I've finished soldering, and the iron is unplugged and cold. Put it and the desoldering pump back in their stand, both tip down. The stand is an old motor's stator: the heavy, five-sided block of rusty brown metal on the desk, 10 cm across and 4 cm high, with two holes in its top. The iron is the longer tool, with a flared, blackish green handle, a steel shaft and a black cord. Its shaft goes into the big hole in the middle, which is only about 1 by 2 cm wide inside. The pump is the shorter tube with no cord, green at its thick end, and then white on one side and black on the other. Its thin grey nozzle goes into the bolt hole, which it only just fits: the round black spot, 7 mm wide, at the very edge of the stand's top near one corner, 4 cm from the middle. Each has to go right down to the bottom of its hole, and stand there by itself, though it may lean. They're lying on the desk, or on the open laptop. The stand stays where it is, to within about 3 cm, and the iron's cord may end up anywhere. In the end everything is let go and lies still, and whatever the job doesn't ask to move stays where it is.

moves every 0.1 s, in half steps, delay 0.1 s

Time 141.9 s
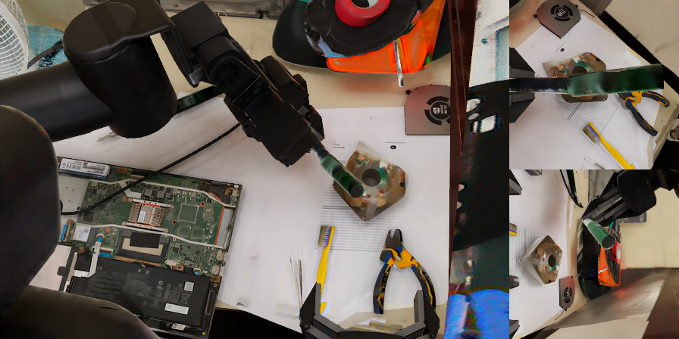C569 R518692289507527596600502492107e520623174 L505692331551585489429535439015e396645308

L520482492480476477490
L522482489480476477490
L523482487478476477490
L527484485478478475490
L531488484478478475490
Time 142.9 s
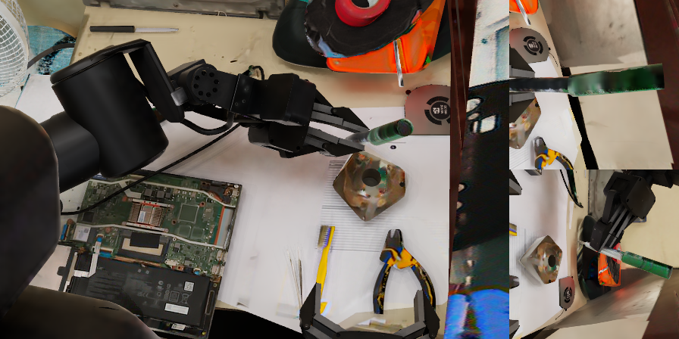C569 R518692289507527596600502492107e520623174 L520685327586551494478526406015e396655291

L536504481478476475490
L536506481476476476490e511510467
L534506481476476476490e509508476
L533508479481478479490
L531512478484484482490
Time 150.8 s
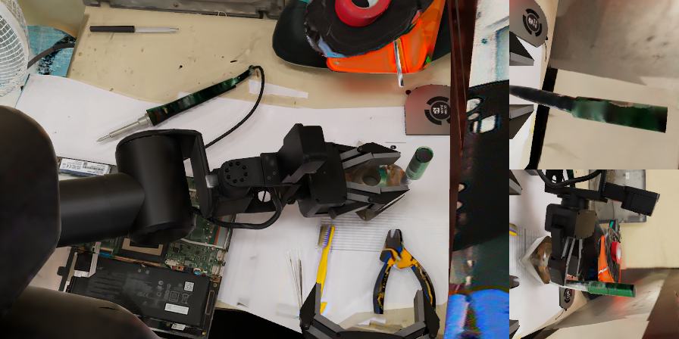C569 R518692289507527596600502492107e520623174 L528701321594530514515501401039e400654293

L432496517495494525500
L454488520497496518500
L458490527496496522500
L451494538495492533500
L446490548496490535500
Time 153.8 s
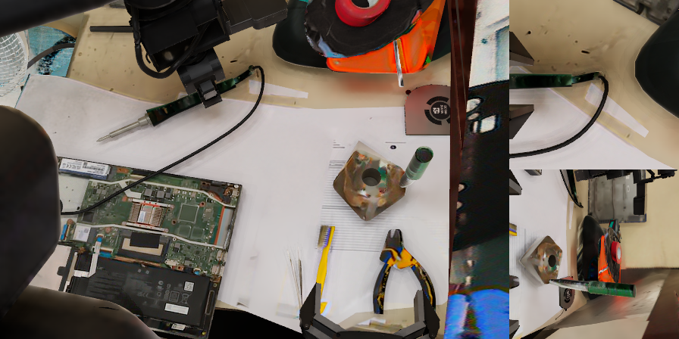C569 R518692289507527596600502492107e520623174 L467709359500600510540509409039e408622327

hold
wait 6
L501516504
L502528506
L501524502
L500520500
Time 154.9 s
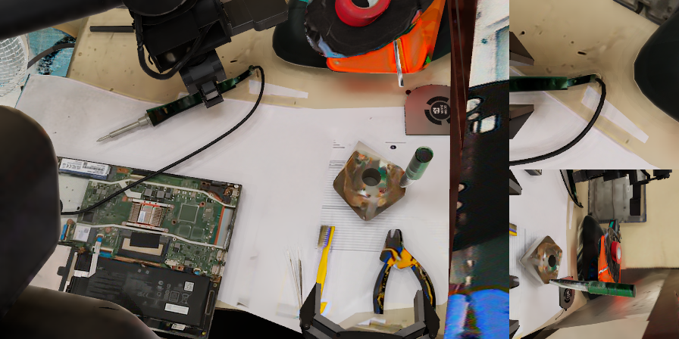C569 R518692289507527596600502492107e520623174 L468712360500599510540510409039e409621327

L500520500e509490503
L499518498e510488505
L496512507
L499512504
L500512500
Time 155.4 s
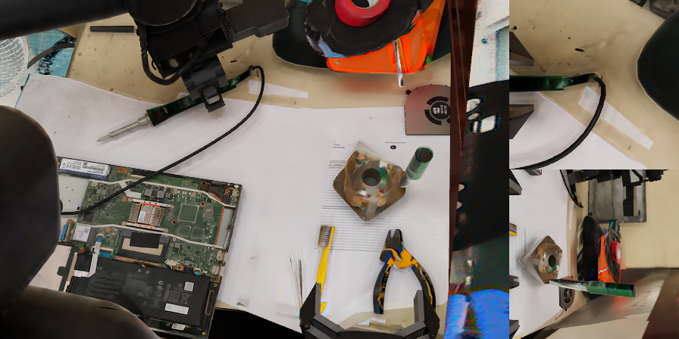C569 R518692289507527596600502492107e520623174 L468716361500599510540509409039e411620327

L499512498
L501514498
L501510496498500501461
L501506496500500500461
L501504496500500500473
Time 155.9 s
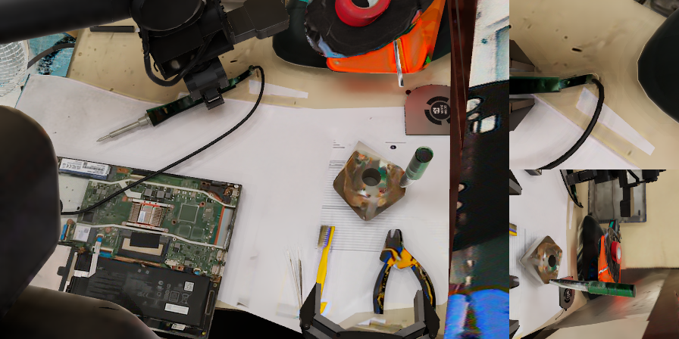C569 R518692289507527596600502492107e520623174 L468718362500599511540510409020e412621326

L500504494498500501481
L500504494498500501481
L501504496498500501481
L501504496
L501502496
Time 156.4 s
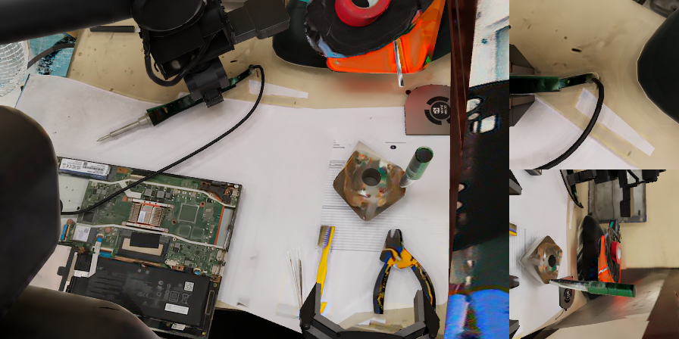C569 R518692289507527596600502492107e520623174 L468718362500599511540510409020e411621327

L499502496
L499504496
L499502496
L499502496
L499502496
L499502496
L503476495501502496490
L506448492501504491490
L513422496506508477490
L522406497511512467490
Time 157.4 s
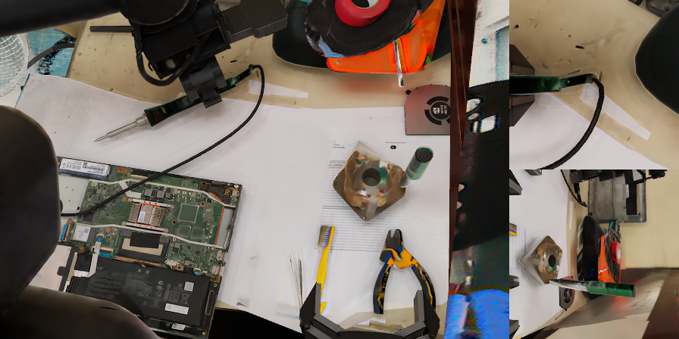C569 R518692289507527596600502492107e520623174 L469710359507599511537508407020e403619328

L521404494512514463490
L525404486511516461490
L534414481512514463490
L547420475512514463490
L557430468510516464490
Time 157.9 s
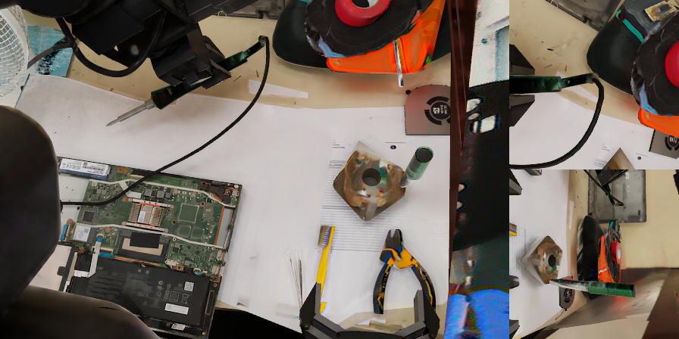C569 R518692289507527596600502492107e520623174 L477688355541589518527506404020e382617328

L557438466510514465490
L555442462510514464490
L553444461510514464490
L547448463508514466490
L545450461508516466490
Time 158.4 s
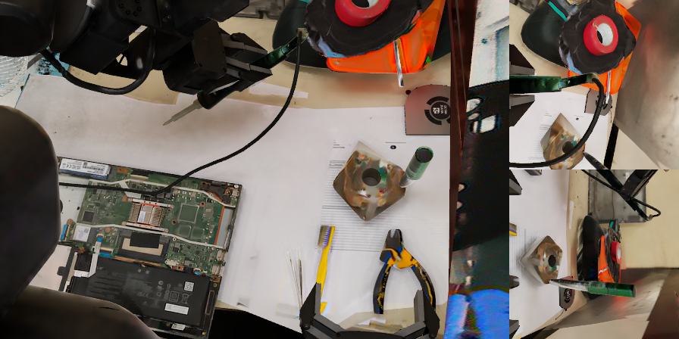C569 R518692289507527596600502492107e520623174 L492673346570569518517508402020e374620325

L539454463510514464490
L534460462508514464490e477532472
L533466458508514466490
L535466458508514466490
L535472450508514464490
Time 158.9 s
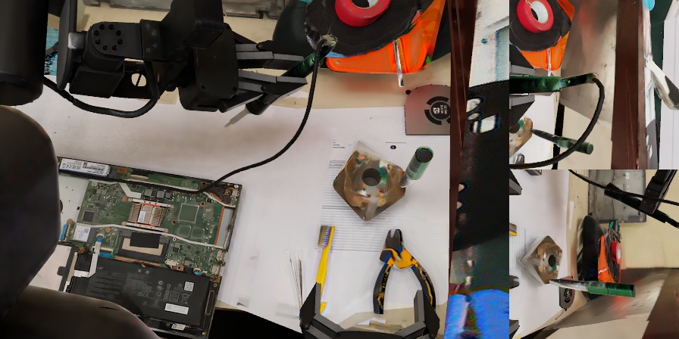C569 R518692289507527596600502492107e520623174 L503661336590541511506514401020e370626319

L534480448508514466490
L536488439507514469490
L538490438507512469490
L524498457504508480490
L525502459504508480490e525540472
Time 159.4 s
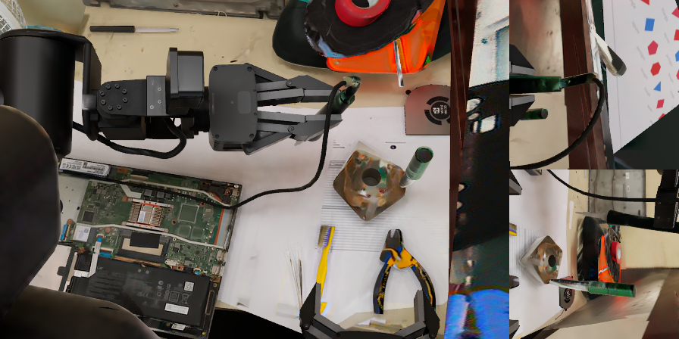C569 R518692289507527596600502492107e520623174 L511658322599514503500520402020e373636313

L532494455506510473490e534544467
L528502454502508479490
L522510470504506484490
L522512477504506486490
L521516479503504489490
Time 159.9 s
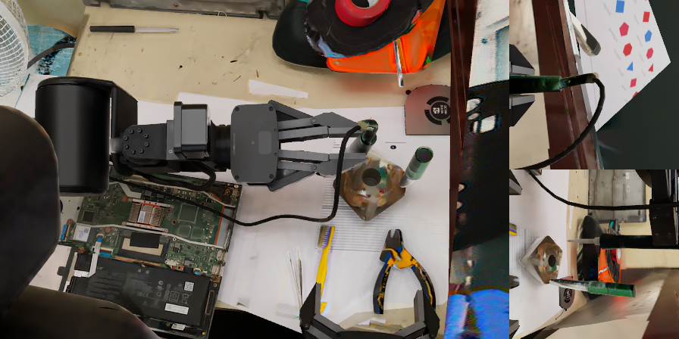C569 R518692289507527596600502492107e520623174 L518658312600496495497525403020e380643307

L518512484501502491490
L512508490500502494490
L510508497
L508510500501500498490
L508508498
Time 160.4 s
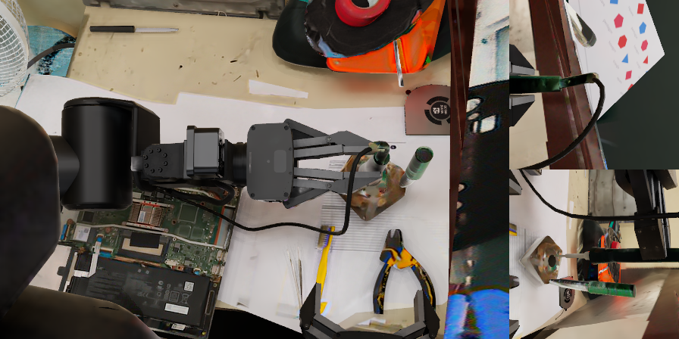C569 R518692289507527596600502492107e520623174 L521661309599491494496526404020e386647305

L508510500501500498490
L508508500
L506510500
L504504501501502498490
hold
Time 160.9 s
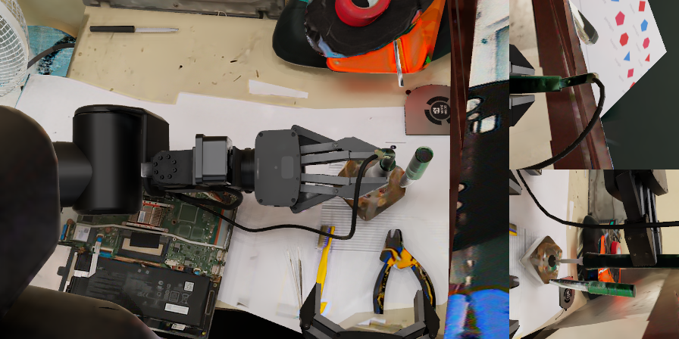C569 R518692289507527596600502492107e520623174 L522663309599489493496527404020e388648304

hold
hold
hold
L502498506
L503498510
L503500510
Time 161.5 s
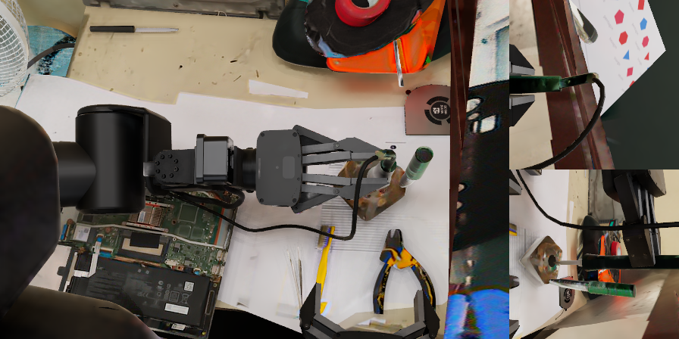C569 R518692289507527596600502492107e520623174 L523663309599489492496527404020e389648304

L503502510
L502504508
L500506508
L500508506
L502512506
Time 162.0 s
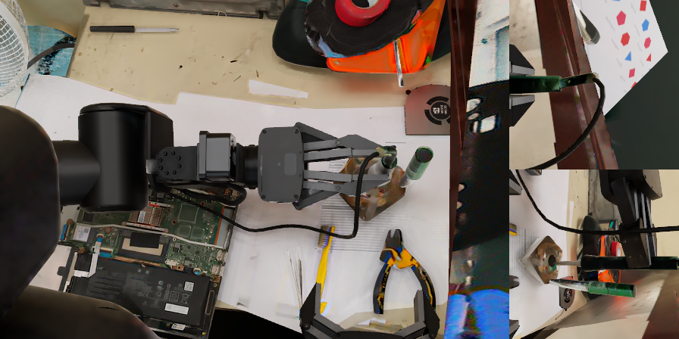C569 R518692289507527596600502492107e520623174 L523665311599489492496527404020e390648303

L501512504
L501510504
L501510504
L501510504
L501512504
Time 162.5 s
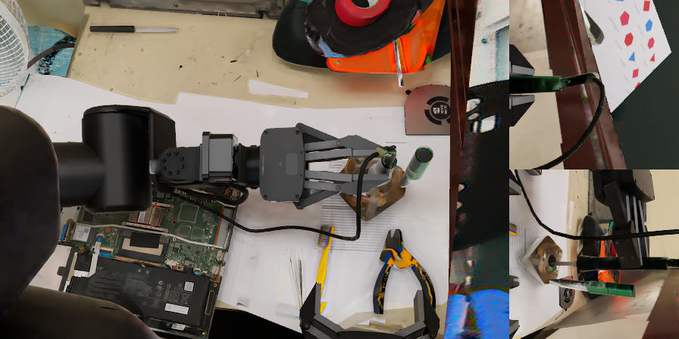C569 R518692289507527596600502492107e520623174 L523667311599489492496527404020e392649303

L501508504
L501508504
L499510504
L499512504
L501508504
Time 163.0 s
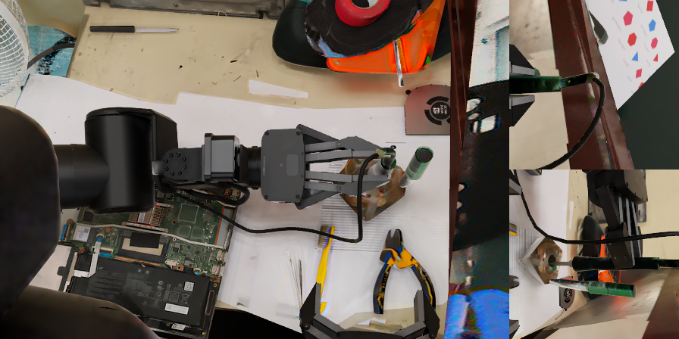C569 R518692289507527596600502492107e520623174 L523670312599489492496527404020e394649302

L501508504
L501510504
L501514504
L501508504
L501508504
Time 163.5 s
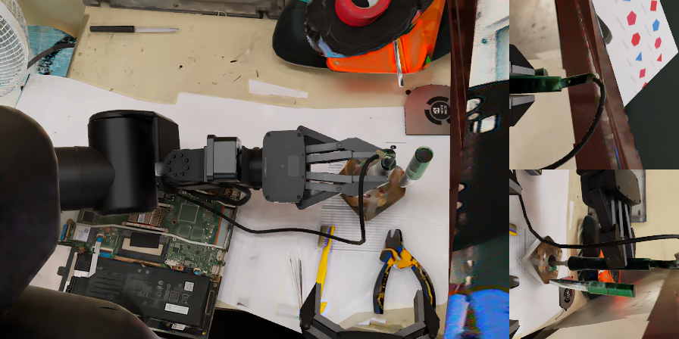C569 R518692289507527596600502492107e520623174 L524672313599489492496527404020e396650301

L501510504
L501514504
L501508502
L499508504
L499510504
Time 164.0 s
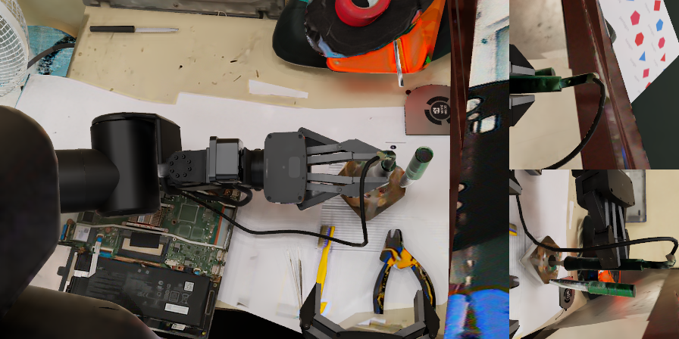C569 R518692289507527596600502492107e520623174 L524674313599489492496527404020e397650301

L501510504
L501506502
hold
hold
hold
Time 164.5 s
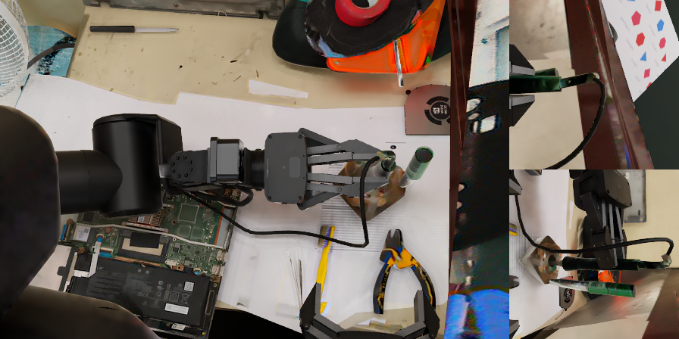C569 R518692289507527596600502492107e520623174 L524675314599488492496527404020e398650300

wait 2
L501502502499500502540
L501502502499500502540
L498500501500500500538
L500498500500500500519
L500498500500500500507
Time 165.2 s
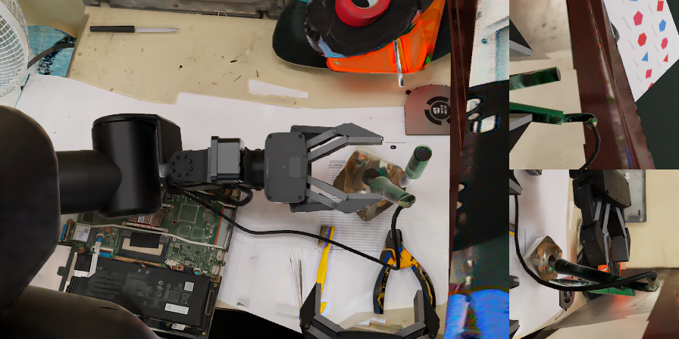C569 R518692289507527596600502492107e520623174 L524676314599489493496527404061e398650300

hold
hold
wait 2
L476500503
L451500504
L433500506
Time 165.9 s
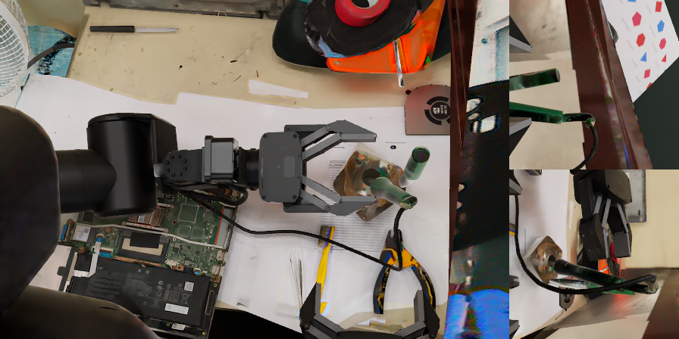C569 R518692289507527596600502492107e520623174 L519676315599490493496527404063e394650301

L431496500
L435496501
L462498499
L470496499
L467492495
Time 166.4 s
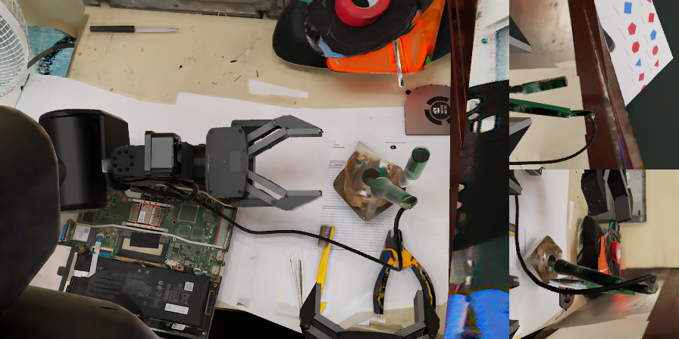C569 R518692289507527596600502492107e520623174 L506674316599489493496527404063e381648301

L466496500e467498489
L474496497e475500487
L479496500
L483498499
L487498498
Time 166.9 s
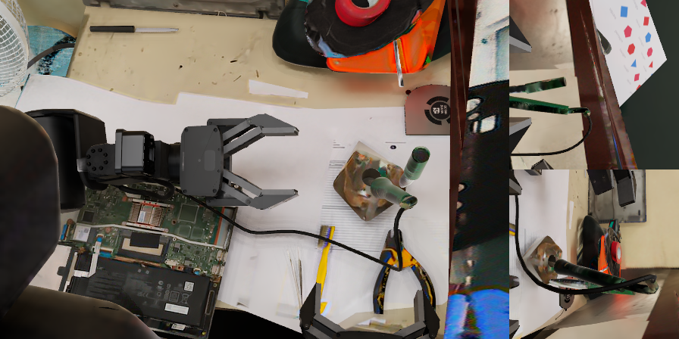C569 R518692289507527596600502492107e520623174 L500673316599489493496527404063e375647300

L487498498
L487498500
L487498500
L489498499
L493498498
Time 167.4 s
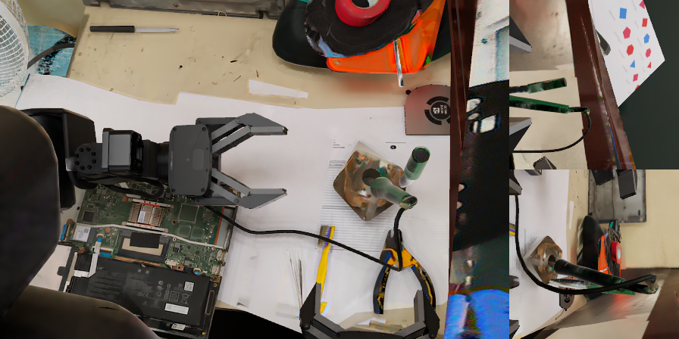C569 R518692289507527596600502492107e520623174 L497673316599490493496527404063e373646300

hold
hold
hold
hold
hold
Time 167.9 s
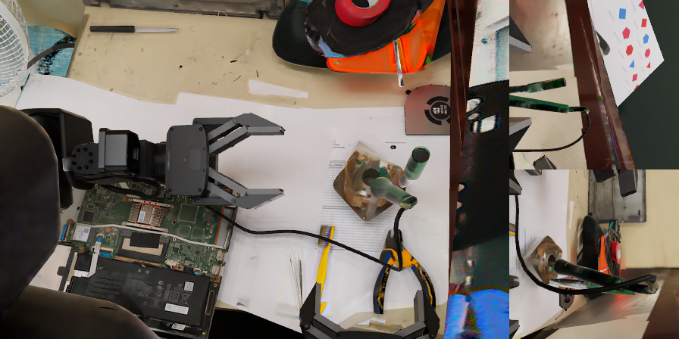C569 R518692289507527596600502492107e520623174 L496673316599489493496527404063e372646300

hold
hold
hold
hold
hold
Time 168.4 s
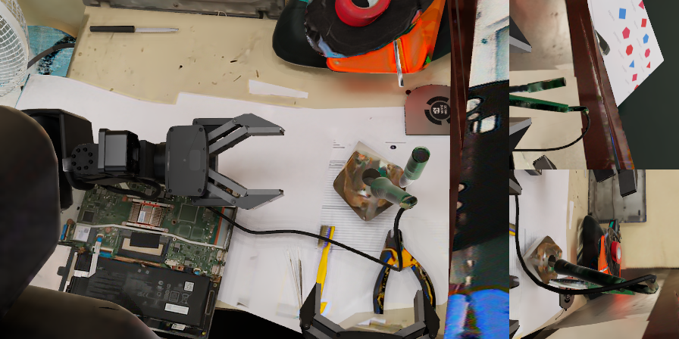C569 R518692289507527596600502492107e520623174 L496673316599489493496527404063e372646300

hold
hold
hold
hold
hold
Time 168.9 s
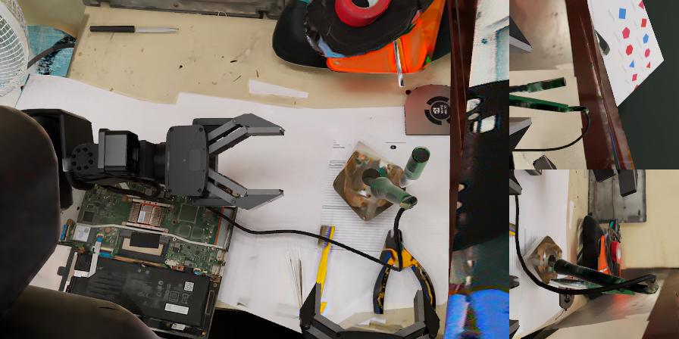C569 R518692289507527596600502492107e520623174 L496673316599489493496527404063e372646300

done
